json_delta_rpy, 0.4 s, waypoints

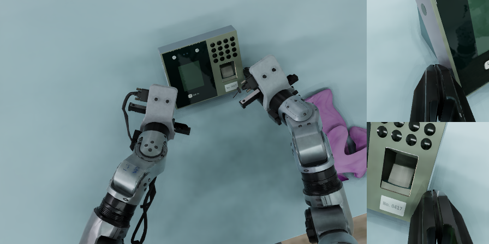R 375 -174 45, 79 26 -56, 33 -94 3, 0. L 377 -5 29, 73 -36 -59, -46 -89 -3, 0. Camera 168 18 847, 18 -5 -98, -27 -96 0

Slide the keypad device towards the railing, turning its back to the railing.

{"right": {"position": {"x": -3.9, "y": -4.3, "z": -2.4}, "rotation": {"roll": 1.8, "pitch": 0.8, "yaw": 1.5}}, "left": {"position": {"x": 2.6, "y": -6.8, "z": 11.4}, "rotation": {"roll": -1.8, "pitch": -0.4, "yaw": -2.6}}}
